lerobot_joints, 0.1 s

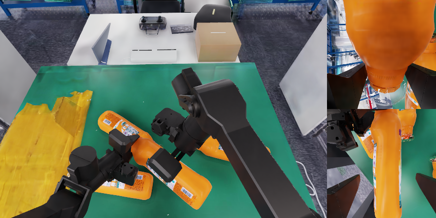R joints 21 111 111 -85 -18 -30, 337 -67 255, -1 32 -95, 79 -58 -20, 85. L joints -20 99 37 43 14 95, 409 51 175, 77 -55 -31, -24 19 -95, 47. Camera 143 -54 726, 58 3 -81, 2 -100 -2
{"right_j1.pos": 20.8, "right_j2.pos": 110.5, "right_j3.pos": 111.1, "right_j4.pos": -84.6, "right_j5.pos": -17.5, "right_j6.pos": -30.4, "right_grip.pos": 99, "left_j1.pos": -20.5, "left_j2.pos": 98.7, "left_j3.pos": 37.2, "left_j4.pos": 42.9, "left_j5.pos": 14.2, "left_j6.pos": 95.4, "left_grip.pos": 55}

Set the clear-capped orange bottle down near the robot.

{"right_j1.pos": 21.6, "right_j2.pos": 109.6, "right_j3.pos": 107.5, "right_j4.pos": -81.6, "right_j5.pos": -16.8, "right_j6.pos": -30.3, "right_grip.pos": 100, "left_j1.pos": -20.6, "left_j2.pos": 97.0, "left_j3.pos": 38.7, "left_j4.pos": 39.9, "left_j5.pos": 14.2, "left_j6.pos": 95.4, "left_grip.pos": 4}
